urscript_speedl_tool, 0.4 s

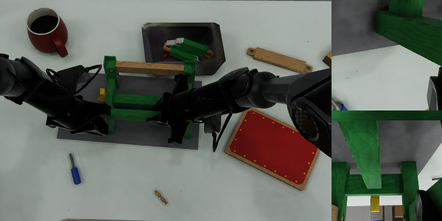R -23 868 366, -68 72 8, -10 1 -100, 14. L -131 857 337, 51 86 -4, 86 -52 -4, 6. Camera 955, 0 92 40, 100 0 0

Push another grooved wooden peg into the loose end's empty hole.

speedl(in_tool([0.000, 0.000, 0.000, 0.00, 0.00, 0.00]), a=5) # right
rq_move(255) # right
speedl(in_tool([0.005, -0.002, 0.002, 0.01, 0.02, 0.01]), a=5) # left
rq_move(255) # left
